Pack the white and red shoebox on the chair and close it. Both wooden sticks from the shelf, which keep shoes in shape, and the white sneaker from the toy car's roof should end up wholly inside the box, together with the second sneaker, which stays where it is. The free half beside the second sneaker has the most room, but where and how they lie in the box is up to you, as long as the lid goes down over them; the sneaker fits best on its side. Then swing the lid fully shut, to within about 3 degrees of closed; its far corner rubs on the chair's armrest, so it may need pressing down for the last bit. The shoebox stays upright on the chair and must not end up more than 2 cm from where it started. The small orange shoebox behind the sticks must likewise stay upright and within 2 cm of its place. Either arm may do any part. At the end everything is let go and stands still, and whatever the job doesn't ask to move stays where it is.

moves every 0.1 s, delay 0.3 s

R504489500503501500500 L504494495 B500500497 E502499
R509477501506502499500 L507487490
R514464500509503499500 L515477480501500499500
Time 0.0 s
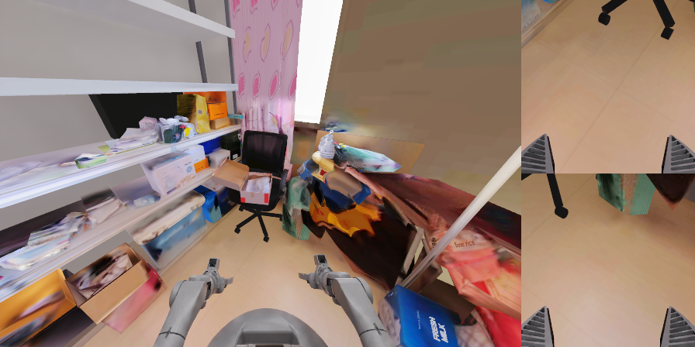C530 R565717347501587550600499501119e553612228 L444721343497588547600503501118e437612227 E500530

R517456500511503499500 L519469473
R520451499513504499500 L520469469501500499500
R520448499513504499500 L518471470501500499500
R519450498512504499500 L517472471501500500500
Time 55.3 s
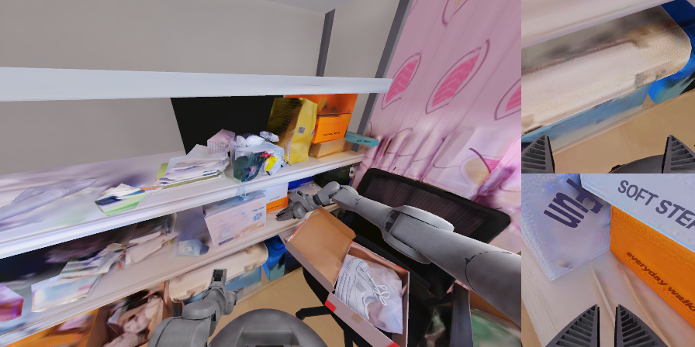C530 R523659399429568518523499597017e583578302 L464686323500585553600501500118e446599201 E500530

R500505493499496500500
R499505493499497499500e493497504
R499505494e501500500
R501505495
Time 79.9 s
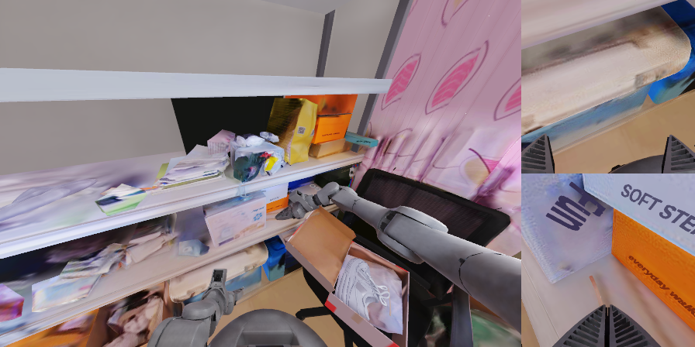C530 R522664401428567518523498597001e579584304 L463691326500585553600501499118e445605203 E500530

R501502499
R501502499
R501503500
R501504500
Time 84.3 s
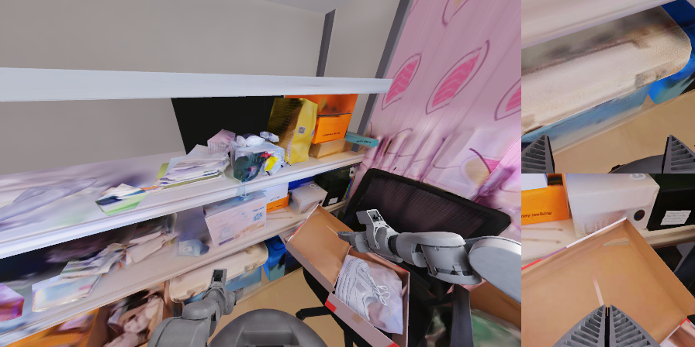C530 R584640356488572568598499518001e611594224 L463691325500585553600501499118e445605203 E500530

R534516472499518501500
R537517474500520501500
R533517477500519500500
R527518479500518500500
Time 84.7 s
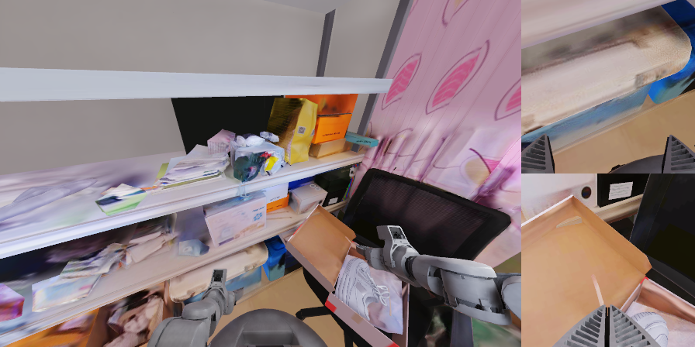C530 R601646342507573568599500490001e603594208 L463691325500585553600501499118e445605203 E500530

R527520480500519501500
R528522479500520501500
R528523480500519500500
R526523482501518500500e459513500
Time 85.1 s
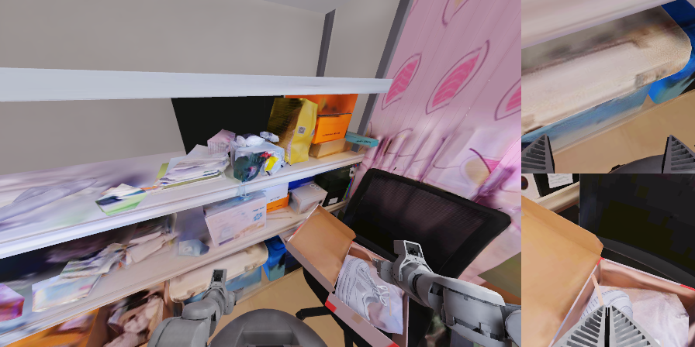C530 R614653332525574563593500464001e591597200 L463691325500585553600501499118e445605203 E500530

R525524483501519500500e454516506
R522527483501520502500
R517525489501515501500
R511524495501510500500e471509512
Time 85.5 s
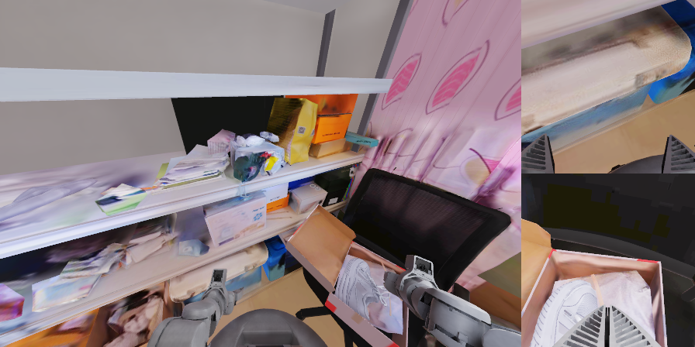C530 R625662323541574554581499441001e578600198 L463691325500585553600501499118e445605203 E500530

R506526499501507500500e471509514
R499530501501505502500
R499525502501504501500
R500520503500504500500e482505512
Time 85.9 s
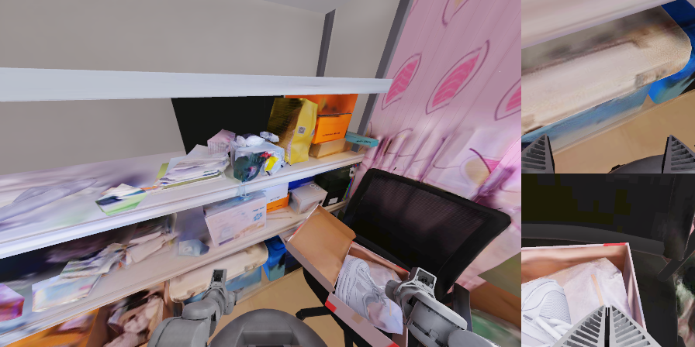C530 R631673318550573546568499427001e565604201 L463691325500585553600501499118e445605203 E500530

R500514504e482505512
R497510504
R498506502
R500504502501501500500
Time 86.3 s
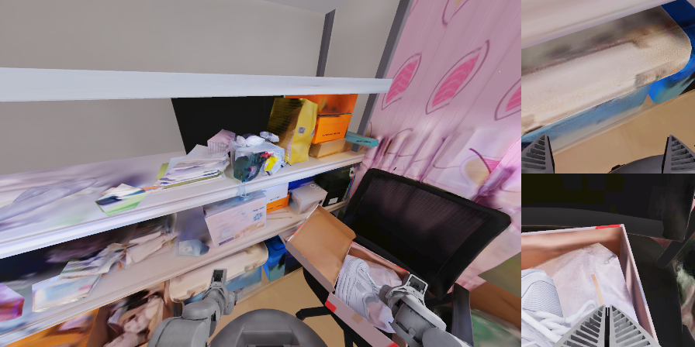C530 R632682318552574543564499423001e559606205 L463691325500585553600501499118e445605203 E500530

R500502503e491501505
R499501503e492501505
R499500503
R500499503
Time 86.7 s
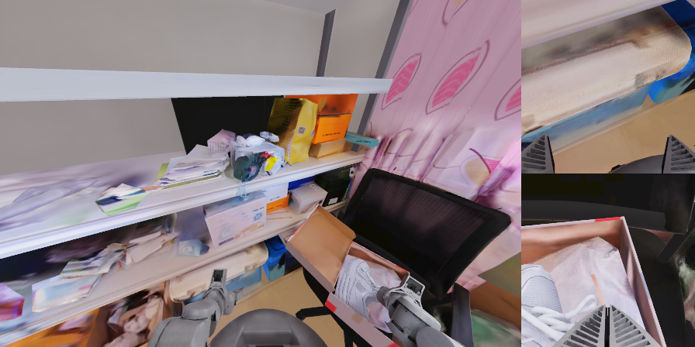C530 R631685318552574542563500423001e557606206 L463691325500585553600501499118e445605203 E500530

R500499502
R501500502
R501500502
R501499502
R501499502
R501499502
R500500502
R500500502
R500499502
R500499503
R500500502
R500500502
R500500502
R500499502
R500499502
R500500502
R500500502
R500499502
R500499502
R500500502
R500500502
R500499502500500500526
R500499502500500500526
R500500502500500500514
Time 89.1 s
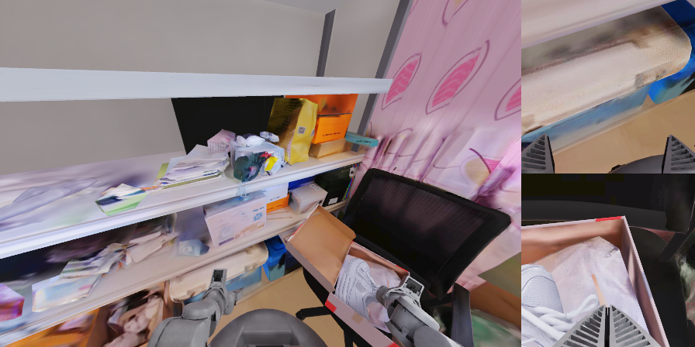C530 R631685318552574543563500422001e555607207 L463691325500585553600501499118e445605203 E500530

hold
hold
hold
hold
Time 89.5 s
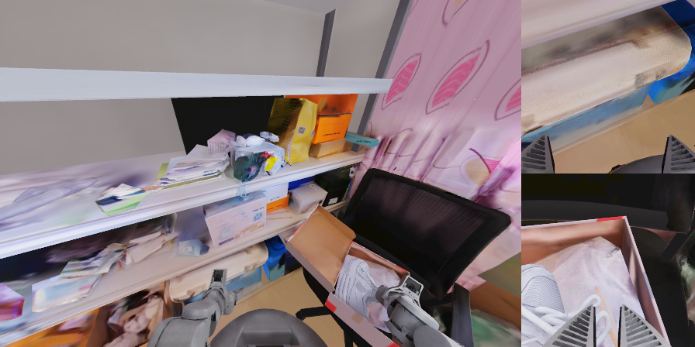C530 R631685319552574543563500422025e555607207 L463691325500585553600501499118e445605203 E500530

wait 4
R500488500
R500476500
R495461502
R492453502e483502511
R480459507502496499475e480497501
R468470512504493498475
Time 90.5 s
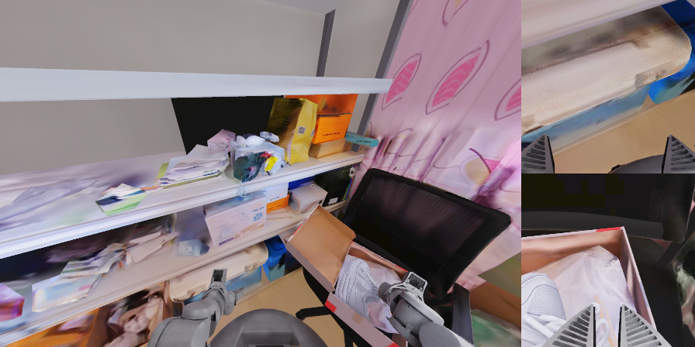C530 R631678319553574542563500422026e554607207 L463691325500585553600501499118e445605203 E500530

R457480512505490497493
R450485513506489496500
R451488511505490496500e494478468
R454489510505490496500e495481474
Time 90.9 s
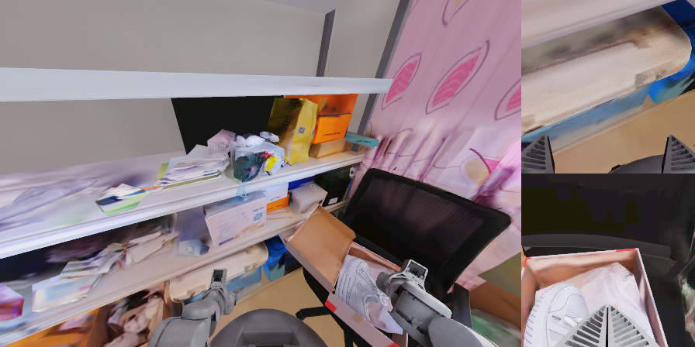C530 R622663322551571548568501427000e549605206 L463691325500585553600501499118e445605203 E500530

R450488512506490496500
R448488513506489496500
R450489512505489496500
R452490512505490496500e501491489
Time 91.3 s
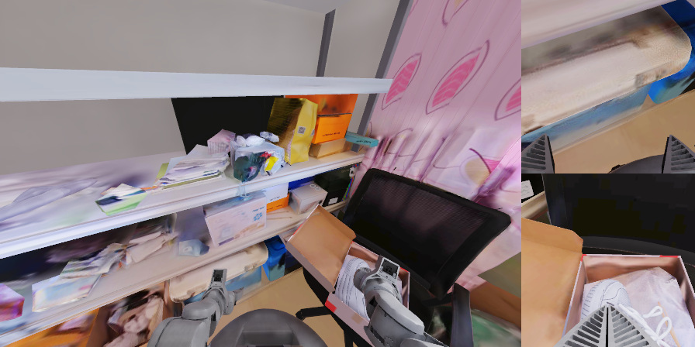C530 R601657328547564561578502438000e548598194 L463691325500585553600501499118e445605203 E500530

R451489513505490496500e499493492
R446489514505489496500
R454490513505490497500
R463490512505492497500
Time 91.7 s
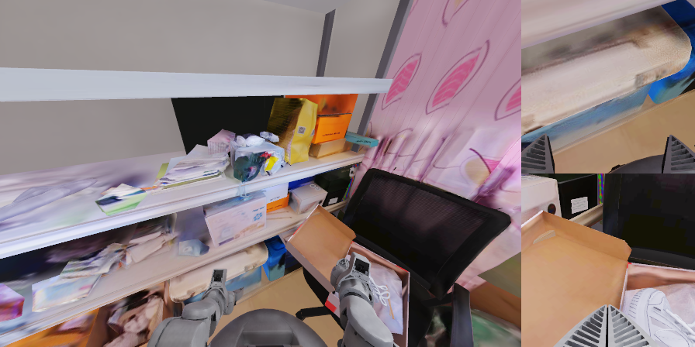C530 R583652333541556572586501449000e550594188 L463691325500585553600501499118e445605203 E500530

R474492509504494498500e498499500
R483495506502496499500e495498500
R487498503
R489499502501498500500
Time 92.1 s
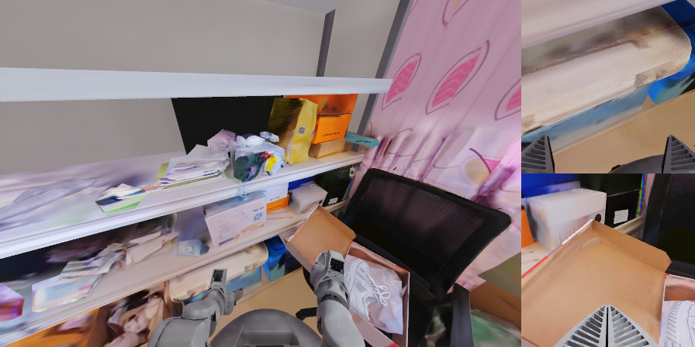C530 R563648339533549581593500462000e552593187 L463691325500585553600501499118e445605203 E500530

R494500501
R497499501
R497499501
R497499501
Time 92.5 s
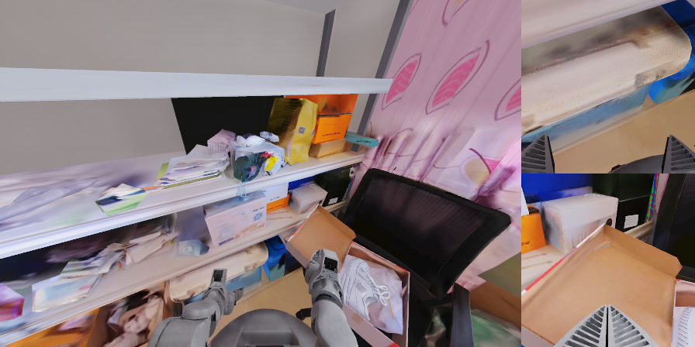C530 R559647340531547582594499465000e551593187 L463691325500585553600501499118e445605203 E500530

R497499501
R497499501
hold
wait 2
B499505500
